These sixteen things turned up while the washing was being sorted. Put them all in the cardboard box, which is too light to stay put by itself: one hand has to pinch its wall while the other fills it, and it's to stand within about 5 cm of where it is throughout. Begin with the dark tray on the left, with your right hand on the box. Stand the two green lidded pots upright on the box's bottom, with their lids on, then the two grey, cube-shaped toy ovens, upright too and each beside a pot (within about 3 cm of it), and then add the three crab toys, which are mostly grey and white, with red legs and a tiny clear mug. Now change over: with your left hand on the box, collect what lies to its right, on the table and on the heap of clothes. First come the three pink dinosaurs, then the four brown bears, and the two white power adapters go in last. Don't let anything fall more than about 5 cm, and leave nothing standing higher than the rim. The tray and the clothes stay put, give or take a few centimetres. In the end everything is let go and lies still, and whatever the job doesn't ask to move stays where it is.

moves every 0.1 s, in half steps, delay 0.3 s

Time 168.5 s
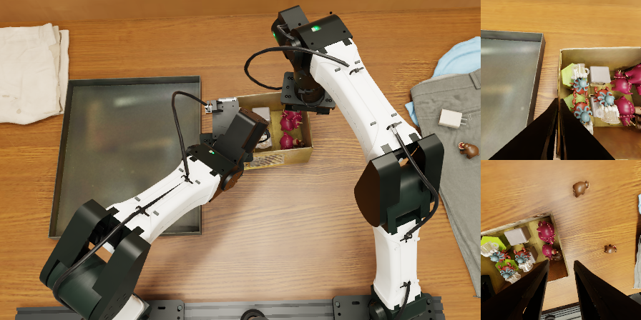C570 R532691352511599504596490475038 L488701342494576565600501507005

R528486545515556513500
R530486546517556512500
R530488546517556509500
R531492548517556509500
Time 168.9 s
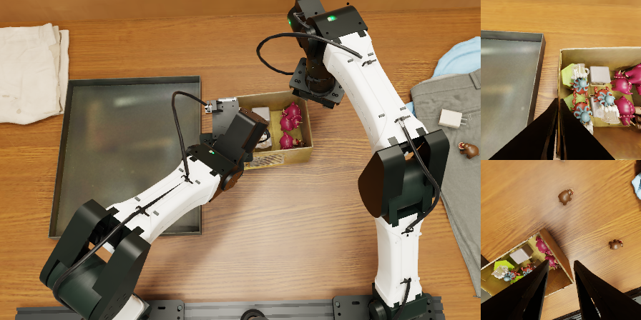C570 R537692359509599506586495450038 L488701342494576565600502507005

R534498548515556508500
R538500549517556506500
R541510552517556503509
R544518552516556502509
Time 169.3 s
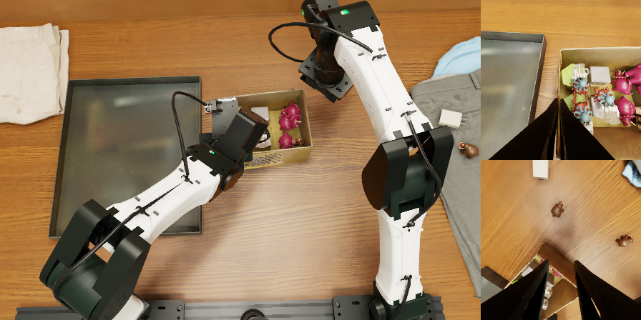C570 R542693365508599510570501429038 L487701342493575565600502508005

R545530551513554499513
R543536545510548499509
R537532539509540497500
R529518533509530497500
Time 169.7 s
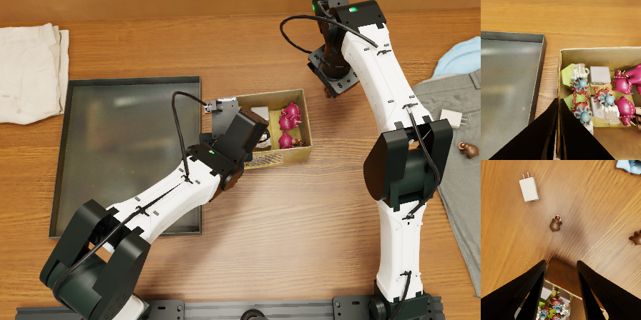C570 R548699372509599512549506413051 L487701342493575565600502508005

R522510529511526498500
R518506527511524498500
R518506519509522497500
R518512513504520496500
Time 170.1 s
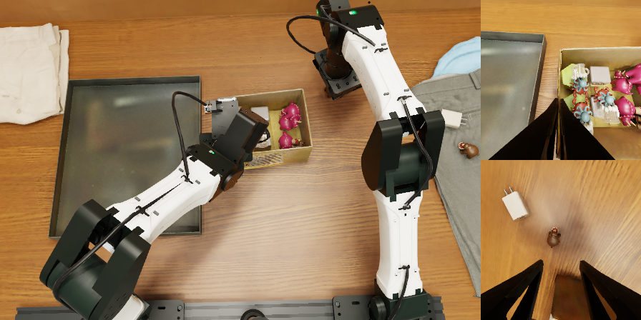C570 R551706376511599511536506407055 L487701342493575565600502508005

R517512512504518496500
R517510512504518496500
R517510512504516496500
R517510509504516496500
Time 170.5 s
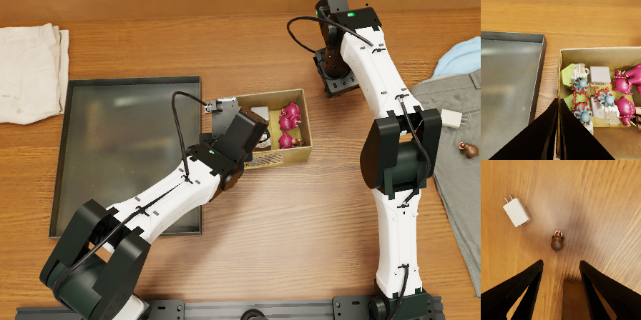C570 R552709378512598513527509404055 L487701342493575565600502508005

R517506509503512497500
R515502505502510496500
R515498505502508496500
R517494506502506496500
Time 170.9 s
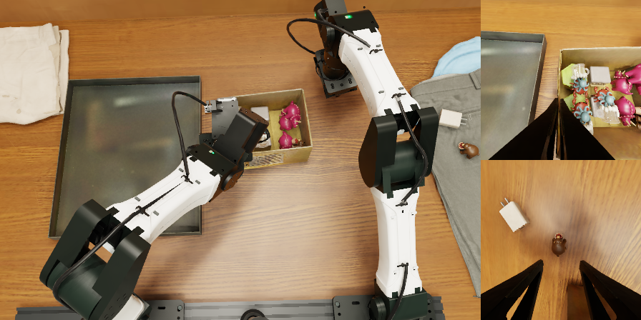C570 R552711379513598513522510403055 L487701342493575565600502508005

R514492506502504496500
R515490508504504496500
R514486509504504496500
R515486508504504496500
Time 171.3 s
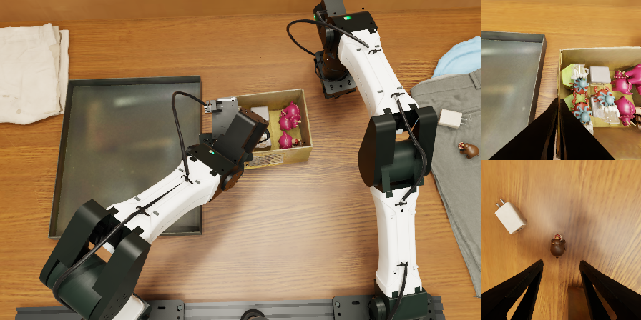C570 R552713379513598512520509403055 L487701342493575565600502508005

R515486508504504496500
R515486508504504496500
R515486508504504496500
R514486506504504496500
R513486507
R508486506
R505486506
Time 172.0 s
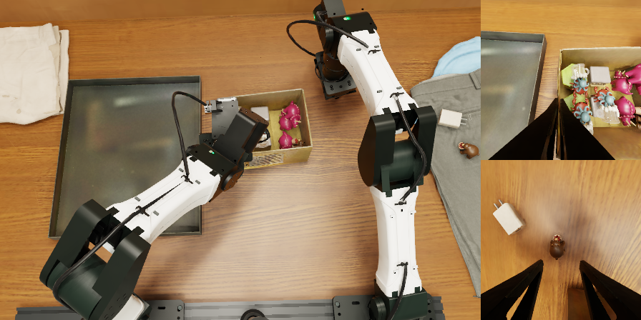C570 R553713379514598512520509402055 L487701342493575565600502508005

R503486506
R503486506
R503486506
R503486506
R503486506
R503486506
R503486506
R503486506
R503486506
R503490506
R503492503
